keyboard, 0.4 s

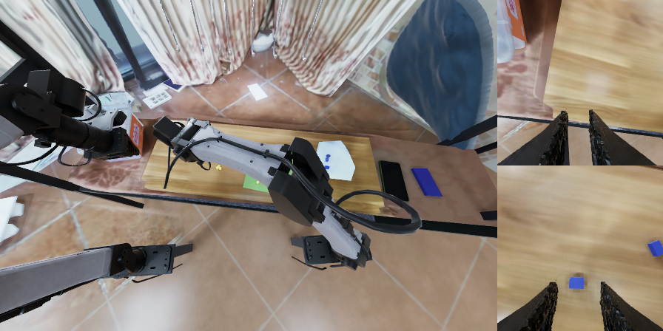R -145 509 283, -4 87 49, 100 -1 10, 40. L -346 420 225, 11 97 22, 98 -14 14, 21. Camera 555, 1 92 40, 100 -2 0

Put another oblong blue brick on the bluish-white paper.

R> a1 f16 w1 x8
